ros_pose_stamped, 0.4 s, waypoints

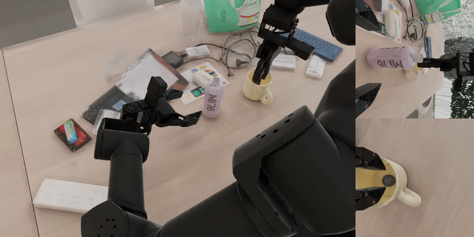R 350 -251 74, 0 0 -100, -17 99 0, 34. L 398 37 115, -8 -94 -34, -100 9 0, 98. Camera 1 441 786, 46 -39 -80, -64 -76 0
right_pose: {position: {x: 0.3504, y: -0.2507, z: 0.0737}, orientation: {x: 0.085, y: -0.996, z: -0.001, w: 0.001}}
right_gripper: {position: 0.0341}
left_pose: {position: {x: 0.3975, y: 0.0368, z: 0.1146}, orientation: {x: 0.554, y: -0.602, z: 0.388, w: 0.424}}
left_gripper: {position: 0.0977}

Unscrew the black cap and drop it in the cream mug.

right_pose: {position: {x: 0.3504, y: -0.2507, z: 0.1337}, orientation: {x: 0.087, y: -0.996, z: -0.002, w: 0.001}}
right_gripper: {position: 0.0386}
left_pose: {position: {x: 0.3973, y: 0.0371, z: 0.1140}, orientation: {x: 0.553, y: -0.604, z: 0.385, w: 0.426}}
left_gripper: {position: 0.0982}
